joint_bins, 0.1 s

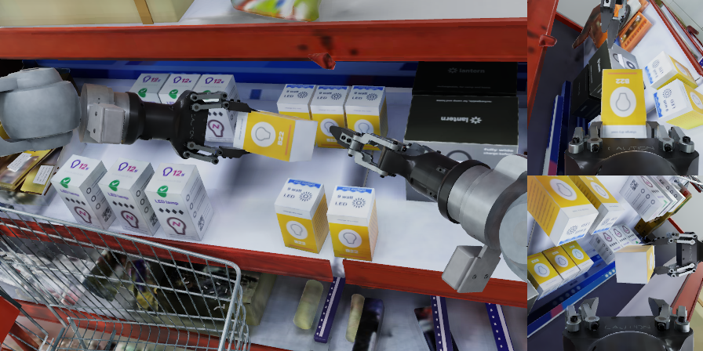R joints 29 20 -80 113 -61 -9 8, 556 -95 224, 69 71 -15, -48 61 63, 71. L joints -52 -40 96 -95 -30 -15 16, 598 54 196, 43 -74 -51, -60 18 -78, 54. Camera -3 -188 705, 68 28 -68, 20 -96 -20

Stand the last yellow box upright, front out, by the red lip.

129 121 127 131 127 132 128 183 124 129 130 124 140 130 127 125
